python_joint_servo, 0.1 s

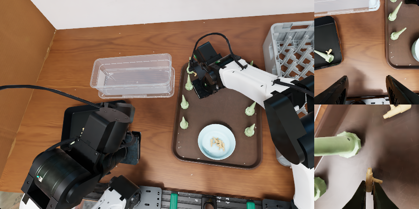R joints 35 126 90 -36 -8 4, 392 29 30, 18 28 -94, 52 -84 -15, 8. L joints -29 45 64 -83 -12 -23, 150 205 249, 50 -3 -87, -6 -100 0, 43. Camera 40 24 754, 37 22 -91, 10 -98 -19
right.servo_j([0.610, 2.195, 1.567, -0.630, -0.135, 0.069])
right.gripper.move(0.008)
left.servo_j([-0.505, 0.781, 1.110, -1.442, -0.203, -0.398])
left.gripper.move(0.043)

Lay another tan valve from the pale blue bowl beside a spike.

right.servo_j([0.600, 2.187, 1.598, -0.631, -0.161, 0.057])
right.gripper.move(0.003)
left.gripper.move(0.044)
